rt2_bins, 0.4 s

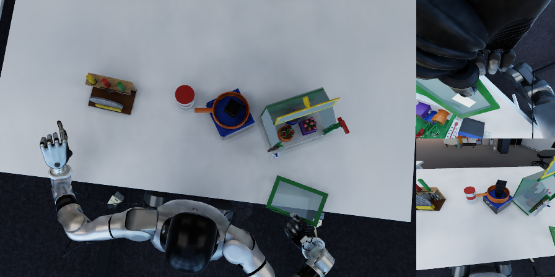R 111 -294 45, 71 71 3, -9 4 100, 6, tips -8 -88 129, -10 -106 128, 0 -81 80, 14 -82 76, 29 -85 72. L 217 448 138, 93 27 -26, 28 -5 96, 53, tips -11 59 137, -13 125 133, -1 80 80, 14 84 74, 31 84 74. Camera 85 -33 1461, 14 3 -99, 20 -98 0

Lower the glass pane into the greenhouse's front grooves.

0 137 125 176 69 48 180 255 128 128 128 128 128 128 128 128 128 128 128 128 128 128 128 128 128 128 128 128 128 104 128 128 128 128 128 128 128 128 128 128 128 128 128 128 128
